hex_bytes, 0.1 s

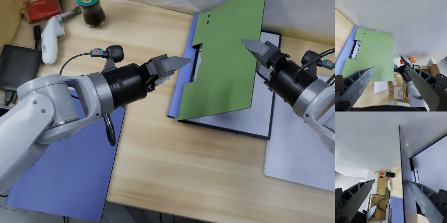R 169 653 357, -59 31 74, 39 92 -7, 75. L 22 619 297, 84 33 44, 40 -91 -9, 75. Camera 874, 0 94 33, 100 0 0

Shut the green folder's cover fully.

8209367CF7B27BE7E41748056F571F8CE79384B2CA
